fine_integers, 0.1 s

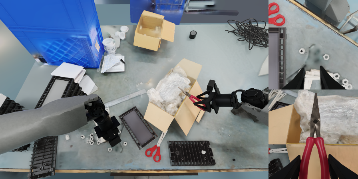R 474 -247 228, 33 65 -68, 84 -54 -11, 45. L 299 163 172, -35 -25 -90, -58 82 0, 23. Base. Head 0 58. Camera 160 62 819, 53 1 -85, 2 -100 0
47366,-24729,22798,-22371,-11514,-8923,4489,29914,16303,17169,8179,-25805,1897,2324,0,0,0,0,10163

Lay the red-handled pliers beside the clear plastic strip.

48471,-21947,23426,-22179,-11483,-9172,3780,29913,16274,17149,8191,-25798,1908,2425,0,0,1,0,10163
